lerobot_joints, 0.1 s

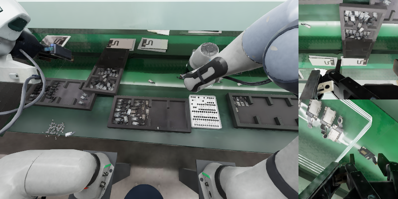R joints 12 25 -2 -131 -19 177 -7, 598 -186 40, 35 2 -94, -55 82 -19, 44. L joints 4 -64 7 -159 1 127 9, 350 366 400, 51 -1 -86, 0 100 -2, 88. Camera 43 10 704, 47 7 -88, 8 -100 -3
{"right_j1.pos": 11.6, "right_j2.pos": 25.0, "right_j3.pos": -2.4, "right_j4.pos": -131.4, "right_j5.pos": -19.4, "right_j6.pos": 177.1, "right_j7.pos": -6.6, "right_grip.pos": 50, "left_j1.pos": 4.4, "left_j2.pos": -63.7, "left_j3.pos": 7.1, "left_j4.pos": -159.3, "left_j5.pos": 0.7, "left_j6.pos": 126.6, "left_j7.pos": 9.1, "left_grip.pos": 100}

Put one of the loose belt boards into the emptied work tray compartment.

{"right_j1.pos": 11.6, "right_j2.pos": 25.0, "right_j3.pos": -2.0, "right_j4.pos": -130.9, "right_j5.pos": -25.2, "right_j6.pos": 175.3, "right_j7.pos": -15.4, "right_grip.pos": 50, "left_j1.pos": 4.4, "left_j2.pos": -63.7, "left_j3.pos": 7.1, "left_j4.pos": -159.3, "left_j5.pos": 0.7, "left_j6.pos": 126.6, "left_j7.pos": 9.1, "left_grip.pos": 100}
